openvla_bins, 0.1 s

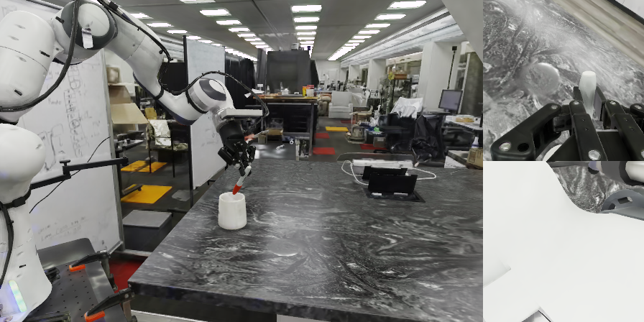R 12 32 979, 32 85 -42, -85 7 -51, 19. Camera 514, 0 -96 -27

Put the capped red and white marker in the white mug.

121 126 136 120 127 122 0
